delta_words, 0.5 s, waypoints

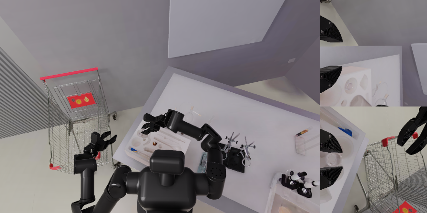R -141 1182 535, -68 73 2, 3 0 100, 25. L -368 1180 499, 42 52 74, 87 0 -49, 45. Camera 1478, -1 85 53, 100 1 0

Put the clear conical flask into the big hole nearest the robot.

R left 68 down 26 near 42 ccw 1 close 10 L right 0 tipaway 0 open 1
